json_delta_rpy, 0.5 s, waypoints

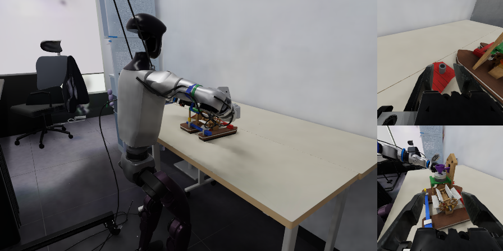R 283 -91 152, 31 94 -14, 95 -32 -1, 67. L 404 191 82, 75 -57 -34, -60 -80 1, 36. Camera -405 -848 424, 55 76 -33, 81 -59 0

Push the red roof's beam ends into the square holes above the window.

{"right": {"position": {"x": 0.2, "y": 0.0, "z": 0.2}, "rotation": {"roll": 0.1, "pitch": 0.0, "yaw": -0.1}, "grip": 0.83}, "left": {"position": {"x": 21.2, "y": -14.9, "z": -33.6}, "rotation": {"roll": 0.3, "pitch": 0.2, "yaw": -0.1}, "grip": 0.43}}
